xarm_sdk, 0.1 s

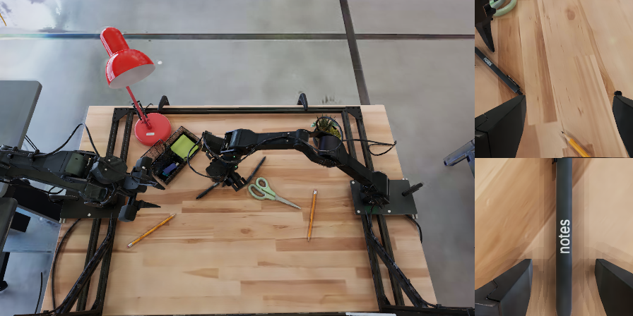R 73 65 12, -23 29 -93, 79 61 0, 37. L -36 243 174, -13 -74 -66, -99 17 0, 51. Camera -305 23 1026, 42 -2 -91, -2 -100 1
right.set_servo_cartesian([73.3, 65.2, 12.1, -179.9, -21.7, 127.5])
right.set_gripper_position(397)
left.set_servo_cartesian([-36.5, 243.3, 173.6, 179.8, -48.9, -99.5])
left.set_gripper_position(542)

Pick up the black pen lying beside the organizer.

right.set_servo_cartesian([73.3, 65.3, 12.1, -179.9, -21.6, 127.5])
right.set_gripper_position(382)
left.set_servo_cartesian([-36.5, 243.4, 173.3, 179.8, -49.0, -99.5])
left.set_gripper_position(537)
